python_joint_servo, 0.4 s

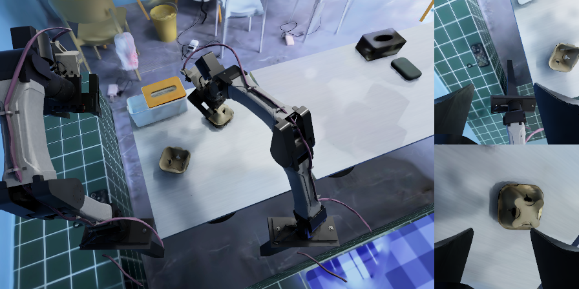R joints 37 127 118 -51 1 -14, 425 0 138, 43 30 -85, 74 -65 14, 82. L joints 12 86 110 -88 5 9, 270 357 309, 44 1 -90, 4 -100 0, 87. Camera -142 -7 858, 49 -2 -87, -1 -100 1
right.servo_j([0.647, 2.210, 2.068, -0.884, 0.016, -0.244])
right.gripper.move(0.082)
left.servo_j([0.207, 1.500, 1.912, -1.540, 0.080, 0.154])
left.gripper.move(0.087)

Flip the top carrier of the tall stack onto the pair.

right.servo_j([0.541, 2.287, 2.178, -0.905, -0.097, -0.231])
right.gripper.move(0.083)
